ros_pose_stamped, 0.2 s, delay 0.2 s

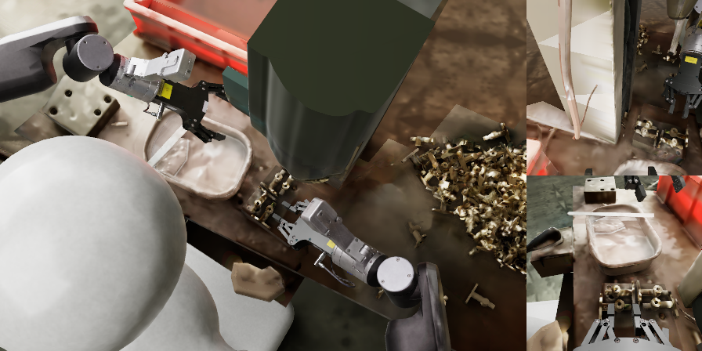R 284 -103 87, 8 88 -47, 100 -9 1, 21. L 362 83 150, 29 -77 -57, -94 -35 -1, 68. Camera 84 -183 1167, 21 14 -97, 54 -84 0
right_pose: {position: {x: 0.2836, y: -0.1034, z: 0.0866}, orientation: {x: -0.632, y: -0.581, z: -0.380, w: 0.344}}
right_gripper: {position: 0.0213}
left_pose: {position: {x: 0.3618, y: 0.0834, z: 0.1496}, orientation: {x: 0.726, y: -0.507, z: 0.383, w: 0.263}}
left_gripper: {position: 0.0682}

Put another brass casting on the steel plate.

right_pose: {position: {x: 0.2847, y: -0.2075, z: 0.0895}, orientation: {x: -0.680, y: -0.533, z: -0.396, w: 0.310}}
left_pose: {position: {x: 0.3621, y: 0.0836, z: 0.1495}, orientation: {x: 0.726, y: -0.507, z: 0.383, w: 0.262}}
left_gripper: {position: 0.0686}
